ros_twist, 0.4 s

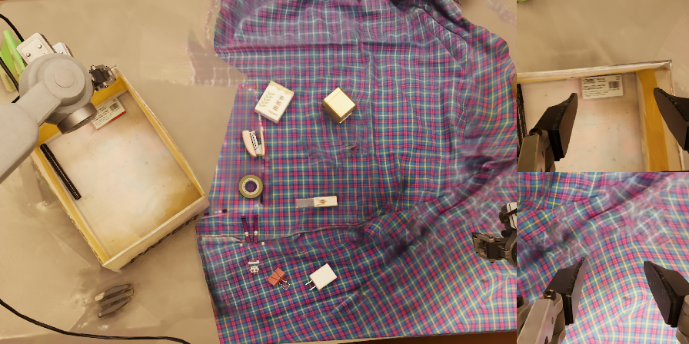R 283 -375 151, 31 3 -95, 8 -100 0, 52. L 553 330 155, 31 9 -95, 54 -83 10, 63. Camera 146 28 1238, 23 0 -97, -1 -100 0

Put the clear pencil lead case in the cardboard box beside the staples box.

right_twist: {linear: {x: 0.000, y: 0.000, z: 0.000}, angular: {x: 0.00, y: 0.00, z: 0.00}}
right_gripper: {position: 0.052}
left_twist: {linear: {x: -0.046, y: -0.105, z: 0.000}, angular: {x: 0.01, y: 0.01, z: -0.49}}
left_gripper: {position: 0.036}
